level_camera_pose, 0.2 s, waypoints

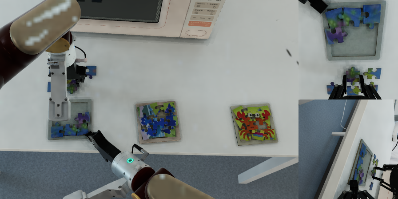R -83 878 237, -58 58 58, -36 -82 45, 0. L -139 871 379, 0 100 0, -100 0 -3, 28. Camera 892, 7 93 36, 100 -8 0
R479720309442558558464418545000 L465718345500600500400500497028

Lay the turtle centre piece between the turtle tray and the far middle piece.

L465719344500600500400500497043
